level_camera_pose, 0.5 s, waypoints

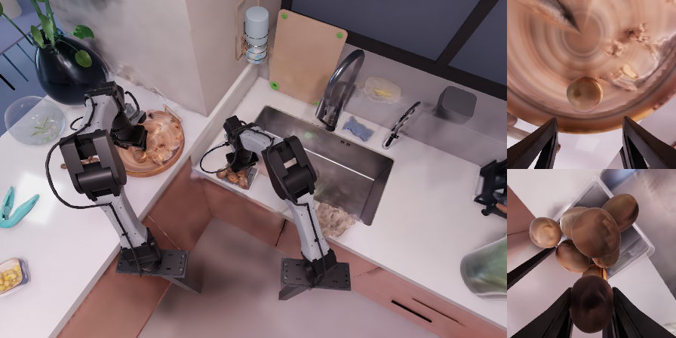R -29 978 510, -11 99 5, 90 8 43, 35. L -383 857 524, 0 100 1, 99 0 -12, 58. Camera 1094, 2 89 46, 100 -2 0
R493745378489599505590508543035 L404714381500600501599500488058

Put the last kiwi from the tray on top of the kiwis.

R491750377489599505590508543032 L403723380500600501599500489059
